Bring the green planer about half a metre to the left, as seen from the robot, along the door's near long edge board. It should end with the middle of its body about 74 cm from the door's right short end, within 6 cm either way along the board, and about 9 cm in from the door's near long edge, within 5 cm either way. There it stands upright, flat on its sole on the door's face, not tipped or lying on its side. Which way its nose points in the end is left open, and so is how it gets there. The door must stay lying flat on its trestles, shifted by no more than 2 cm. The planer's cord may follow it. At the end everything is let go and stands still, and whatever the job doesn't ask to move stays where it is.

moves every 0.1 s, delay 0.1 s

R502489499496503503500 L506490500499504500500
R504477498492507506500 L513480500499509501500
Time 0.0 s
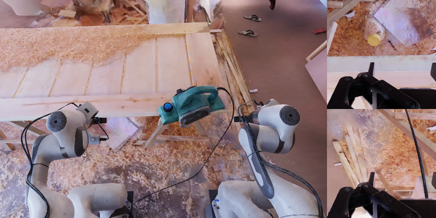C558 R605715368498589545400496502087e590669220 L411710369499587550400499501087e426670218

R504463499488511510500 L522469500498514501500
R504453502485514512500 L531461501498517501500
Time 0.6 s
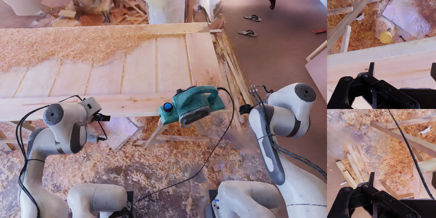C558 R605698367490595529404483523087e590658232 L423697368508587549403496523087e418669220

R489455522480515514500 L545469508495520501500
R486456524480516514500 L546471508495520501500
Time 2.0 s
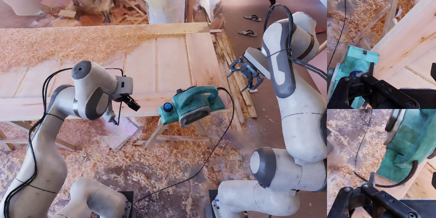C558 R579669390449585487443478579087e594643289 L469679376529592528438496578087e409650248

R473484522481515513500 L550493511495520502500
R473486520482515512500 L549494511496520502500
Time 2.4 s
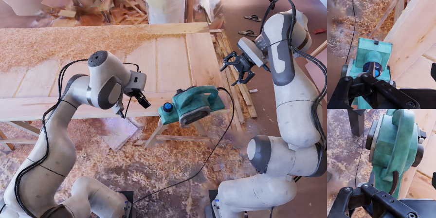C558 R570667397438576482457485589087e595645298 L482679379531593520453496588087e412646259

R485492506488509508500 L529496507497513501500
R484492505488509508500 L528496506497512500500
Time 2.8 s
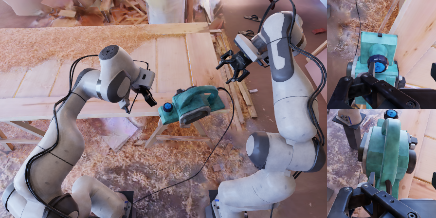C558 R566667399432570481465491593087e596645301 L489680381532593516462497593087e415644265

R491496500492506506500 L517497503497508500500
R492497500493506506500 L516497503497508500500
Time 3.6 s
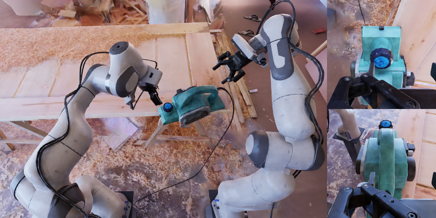C558 R562667400426564479471499596087e596645301 L495682383532594511472498596087e418643271

R498495501498504503500 L507495501498503499500
R498495501498504503500 L505494500498503499500
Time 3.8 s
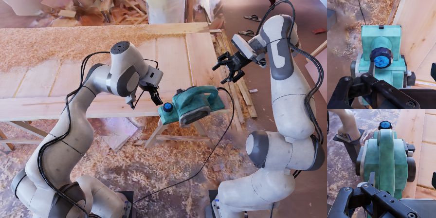C558 R561668400426563478472500596087e596645301 L495682383532594511473498596087e419643271

R499495501499503502500 L505494499498502499500
R499496500 L504494499498502499500
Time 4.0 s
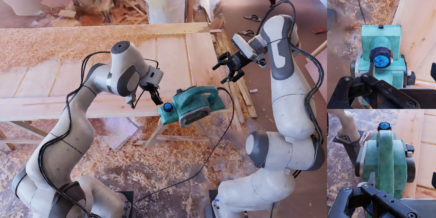C558 R561667400425562479473500596087e596645301 L496682384532594511473498596087e419643272

R499497499 L504495498498502499500
R499498499 L504496499
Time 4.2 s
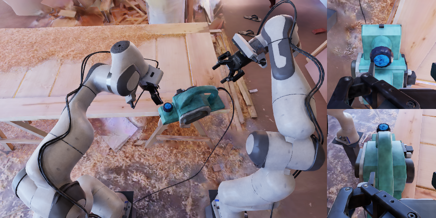C558 R561667400424562479474500597087e596645301 L496682383533594510474499596087e419643272

R499499498 L503497500
L502499501
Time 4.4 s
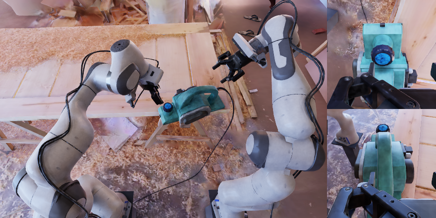C558 R561666400424562480474500597087e596645301 L497681383533594509474500597087e419643273

hold
hold
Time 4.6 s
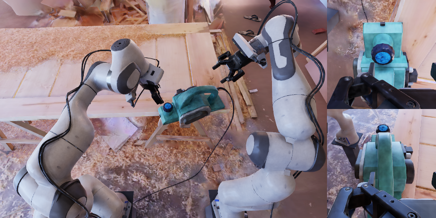C558 R561666400424562480475500597087e596645301 L497681383533594509475500597087e419643273

hold
hold
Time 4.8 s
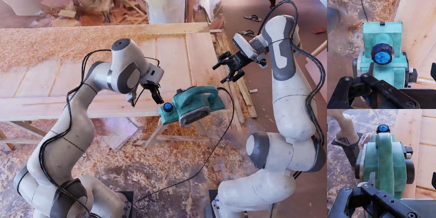C558 R561666400424562480475500597087e596645300 L497681383533594509475500597087e419643274

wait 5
R502509492 L506508492
R503518484 L512516484
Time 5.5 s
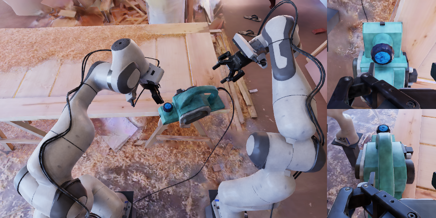C558 R561667400424561480475500597087e596645300 L497681383533594509475500597087e419643274

R498527479 L518526481
R493534476 L521534481
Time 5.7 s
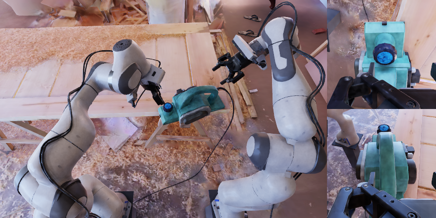C558 R561669398423560480475501597087e595645298 L499683381533594507476501597087e419643273

R486535478 L520538486
R481535480502498498500 L517539490501497499500
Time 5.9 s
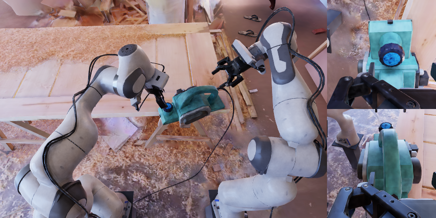C558 R559674396422560480476501597087e595644294 L503688379533594507477501597087e420643273

R480531484502498498500 L513536494501496499500
R482528486502498498500 L511533496502496499500
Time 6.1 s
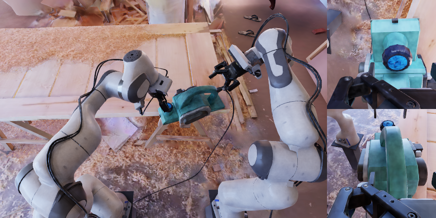C558 R556678394422560480476502597087e594643291 L505694379533594506477501597087e420643273

R489521489502498498500 L508525498502496499500
R494515492502498498500 L506518498502497499500
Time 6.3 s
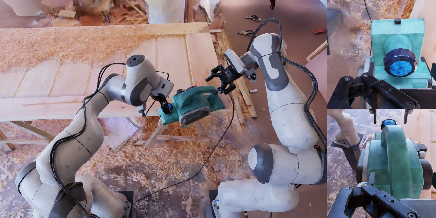C558 R553681392422559479476502597087e594643289 L507698379533594507477501597087e420643273

R499509494503498498460 L504511498501497499460
R501506496503498498460 L502506499501497499460
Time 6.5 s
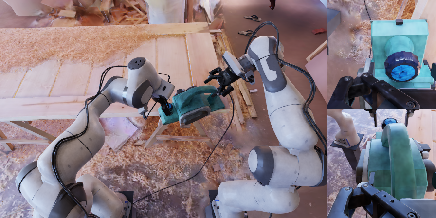C558 R552683392422559479476502597084e593643288 L507699378533594507476501597084e420643273

R502504497503498497460 L502504499501497499460
R502503497502498497460 L502504499502497500460
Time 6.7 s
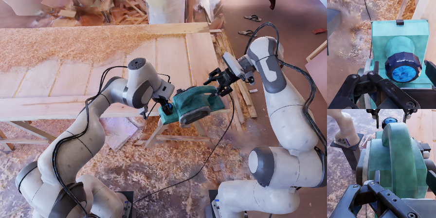C558 R552683391422559480476502597064e593643288 L507699378533594507476501597066e420643273

R502503498502498497460 L502504499502497500460
R502504498502498497460 L501504499501498500460
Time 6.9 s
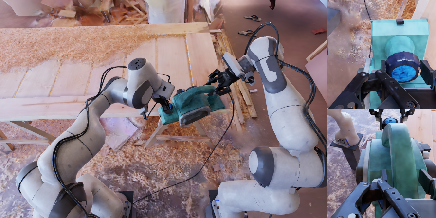C558 R552683391423560480476501597044e593643287 L508700379533594507475501597047e420643273

R502503498502498498460 L499503499501498500460
R501502499501498499466 L498502500501499500460
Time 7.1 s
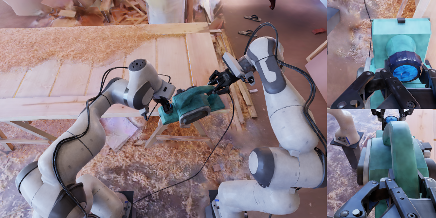C558 R552683391423561480475501597033e593643287 L508700378533594508475501597045e420643272

R501502500501499499467 L498502500501499500460
R501502500501499500467 L498502500500499500460
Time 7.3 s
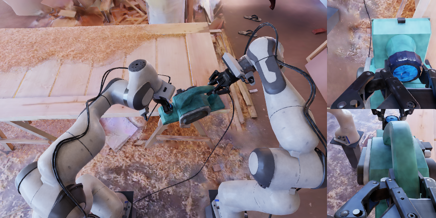C558 R552683391424561480475501597033e593643287 L508700378534594508475500597045e420643272

R501502500501499500467 L498502500
R501502501 L498502500
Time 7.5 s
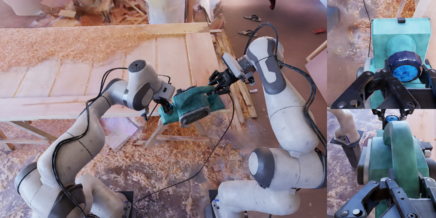C558 R552683391424561480475500597033e593643287 L508700378534594509475500597045e419643272

R501502501 L498502500
R501502501 L498502500
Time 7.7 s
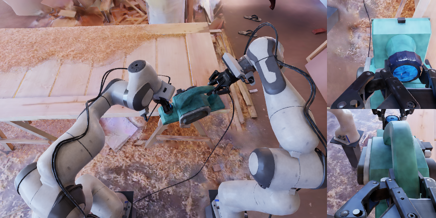C558 R552683391424562480474500597033e593643287 L508700378534594509475500597045e419643272

R501502501 L498502500
R501480501 L498483500
R501458501 L498463500
R501458501 L498463500
R501458501 L498464501
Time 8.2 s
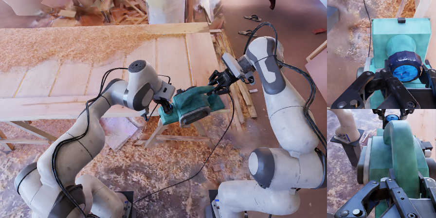C558 R552683391425563479473500596033e593643287 L508700377533594508474501596045e420643271

R501458501 L498465504
R501459501499502503490 L498466506
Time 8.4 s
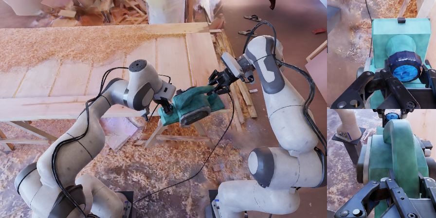C558 R552683391426563478472501596033e593643288 L508699377533594507473502596045e420643271

R501460501500502503490 L498467506
R501462501500502503490 L497468506502502500490
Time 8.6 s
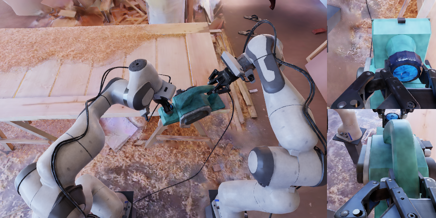C558 R552681391426563478472501596033e593643288 L508698377533594507472502596045e420643271

R501468501500503503490 L497472507502502500490
R502476502500502502490 L497479507
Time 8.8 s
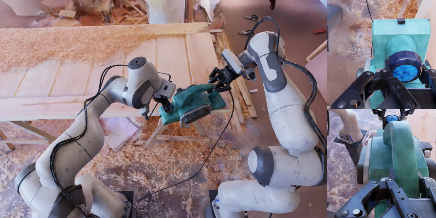C558 R552676390425562478472501596033e593643289 L508694376533594507473502596045e420643272

R502487503 L497487507
R502496503 L497494506
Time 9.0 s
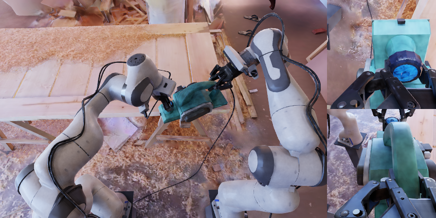C558 R552672390424562478473501596033e593643289 L509691377534594508474501596045e420643272

R502501503 L496500505
R501504503 L496502504
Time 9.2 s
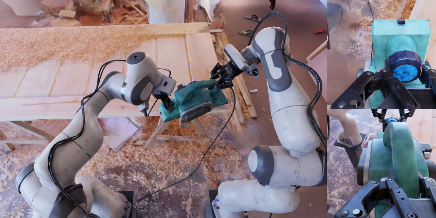C558 R552672390424562479473501596033e593643289 L509690377534594508474501597045e420643272

R501503502 L495502504
R501503502 L495501503
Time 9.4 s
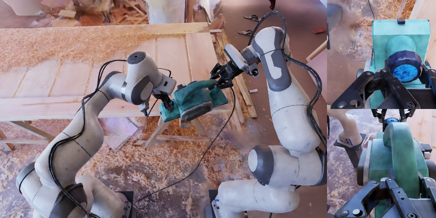C558 R552672391424562478473501596033e593643289 L509691378534594508474502596045e420643273

R501502501 L495500503
R501502501 L495500503
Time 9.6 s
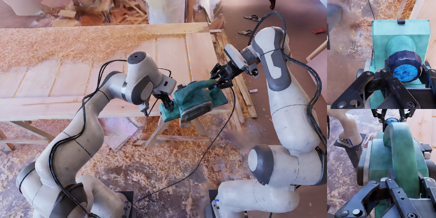C558 R552672391424562478473501596033e593643289 L509691378533594508474502596045e421643273

R501502501 L495500503
R501502501 L495500503
R501502501 L495500503
R501502501 L495500503
R501502501 L495500503
R501502501 L495500503
R501502501 L495500503
R494502501 L489500504
R488503502501502501490 L482500505
R477503503 L471500507502502501490
R468504504 L462501509
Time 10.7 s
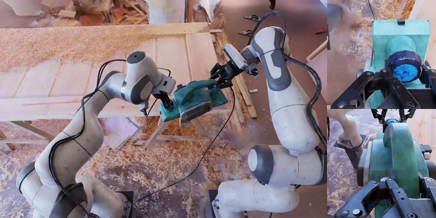C558 R551671391424561479474501597033e593643289 L507691378533594507474502597045e420643273

R459506505501503500490 L452501509502502500490
R453508504501503499490 L446501509502502500490
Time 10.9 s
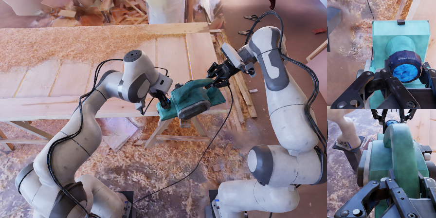C558 R546671392423561479475501597033e593643289 L502691380533594507476502597045e419643272

R451509503501503499490 L443502508502503500490
R450510501502503499490 L443503506502503500490
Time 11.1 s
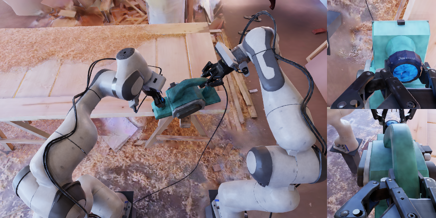C558 R538671393423561480476502597033e592643289 L495690382533594506477502597045e418643271

R452511500502503500490 L445503506502503499490
R453511500502503500490 L446504506503503499490
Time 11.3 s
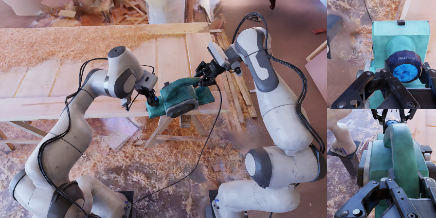C558 R531671394423561481477502597033e591643289 L487690383533594505478502598045e417643270

R454511500502503500490 L448504506503503499490
R455511500503503499490 L448504506503503499490
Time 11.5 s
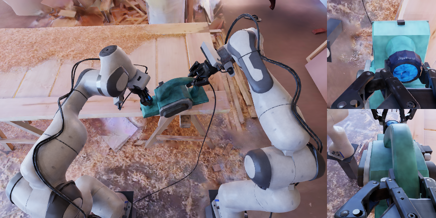C558 R523671395423561482479502598033e590643290 L479691384533594504480502598045e415644269

R455511500503503499490 L448503507503503499490
R455510501503503499490 L448503507503502499490
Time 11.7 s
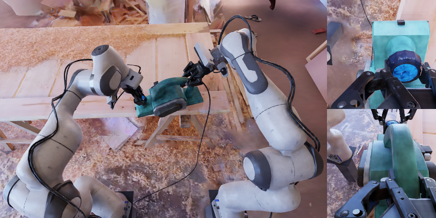C558 R516671395422561483480502598033e589643290 L472691385533594504481503598045e414644269

R455511501503503499490 L448502508503502499490
R455510502503503499490 L448502508503502499490
